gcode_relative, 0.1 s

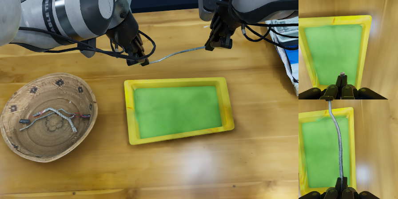R 522 -137 229, 5 31 -95, 100 -6 4, 5. L 502 37 206, 1 -32 -95, 100 4 -1, 5. Camera -10 -1 848, 52 3 -85, -3 -100 -6

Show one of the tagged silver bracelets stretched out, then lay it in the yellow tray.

T1 G91 G1 X0.6 Y-3.6 Z0.0 A0.0 B0.0 C0.0 S0.2
T2 G91 G1 X0.5 Y-3.5 Z0.1 A0.0 B0.0 C0.0 S0.0
